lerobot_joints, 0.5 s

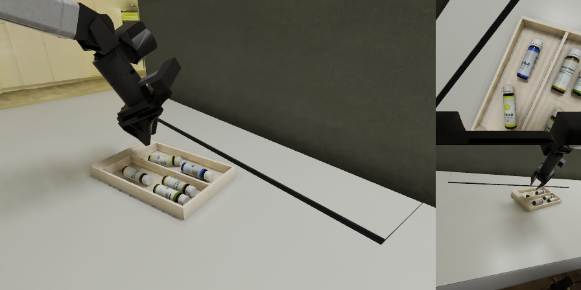R joints 9 146 125 -43 13 58, 572 83 87, 46 -16 -87, -73 -62 -27, 37. Camera 308 -485 349, 57 70 -43, 77 -64 -1
{"j1.pos": 8.5, "j2.pos": 145.9, "j3.pos": 125.3, "j4.pos": -43.1, "j5.pos": 13.2, "j6.pos": 58.4, "grip.pos": 50}

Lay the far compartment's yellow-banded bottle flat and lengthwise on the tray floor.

{"j1.pos": 7.8, "j2.pos": 149.7, "j3.pos": 129.2, "j4.pos": -41.6, "j5.pos": 9.3, "j6.pos": 54.3, "grip.pos": 52}
